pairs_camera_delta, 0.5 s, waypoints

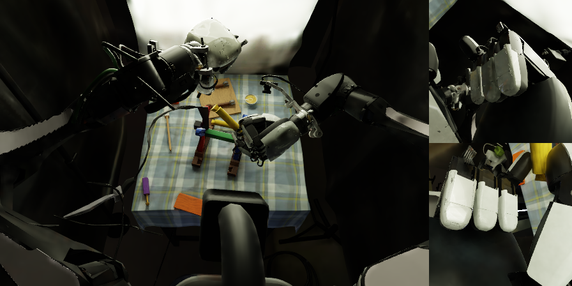R 60 -31 675, -47 13 88, 54 -74 40, 17, tips 45 93 66, 46 51 71, 24 75 6, 38 73 -9, 50 73 -26. L 5 -147 618, 42 44 79, 60 -79 12, 29, tips 38 -100 72, 39 -44 74, 23 -73 11, 38 -73 -4, 48 -73 -18. Camera 755, 1 -50 -86

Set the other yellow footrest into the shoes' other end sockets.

R: position x=-6 y=-5 z=-2 rotation rx=+0.5 ry=-1.0 rz=-0.9 grip=-17 thumb thumb_x=+0 thumb_y=+0 thumb_z=+0 | L: position x=-9 y=+20 z=-47 rotation rx=+12.3 ry=+1.3 rz=+4.9 grip=+7 thumb thumb_x=+0 thumb_y=+1 thumb_z=+0 index index_x=+0 index_y=-1 index_z=+0 middle middle_x=+0 middle_y=+0 middle_z=+0
